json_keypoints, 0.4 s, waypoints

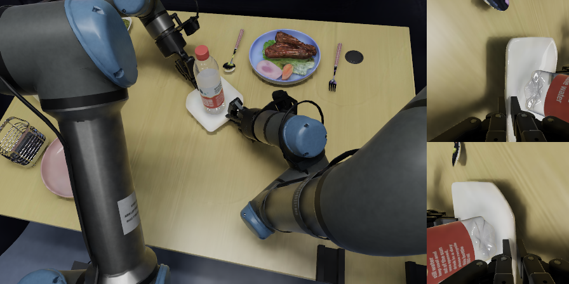R 515 108 28, 48 59 -66, -41 -51 -76, 9. L 607 222 30, -48 -59 -66, -41 -51 75, 8. Camera 74 1 760, 43 17 -89, 20 -98 -9
{"right": {"points": [458.1, 38.0, 106.2, 521.2, 115.5, 38.4, 509.4, 100.9, 16.7]}, "left": {"points": [664.0, 292.0, 108.3, 601.1, 214.6, 40.1, 612.6, 228.7, 19.1]}}

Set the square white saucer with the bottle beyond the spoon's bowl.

{"right": {"points": [458.5, 37.4, 99.8, 519.9, 112.6, 28.6, 511.7, 102.4, 13.5]}, "left": {"points": [663.1, 291.7, 101.1, 601.2, 216.4, 30.3, 609.4, 226.5, 15.1]}}
